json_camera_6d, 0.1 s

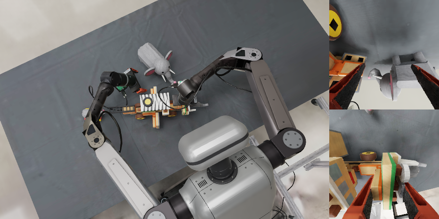R 90 -26 1197, 1 20 98, 100 -9 1, 47. L -117 -144 1253, 46 -7 89, -44 -88 16, 99. Camera 1281, 0 -21 -98
{"right": {"position": [0.090, -0.026, 1.197], "rotation": [-0.086, -0.977, 0.195, 0.996, -0.086, 0.011], "gripper": 0.047}, "left": {"position": [-0.117, -0.144, 1.253], "rotation": [-0.771, 0.466, 0.434, -0.445, -0.882, 0.157], "gripper": 0.099}}

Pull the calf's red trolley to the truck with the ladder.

{"right": {"position": [0.090, -0.026, 1.197], "rotation": [-0.086, -0.977, 0.195, 0.996, -0.086, 0.009], "gripper": 0.034}, "left": {"position": [-0.118, -0.131, 1.256], "rotation": [-0.774, 0.476, 0.418, -0.436, -0.879, 0.193], "gripper": 0.099}}
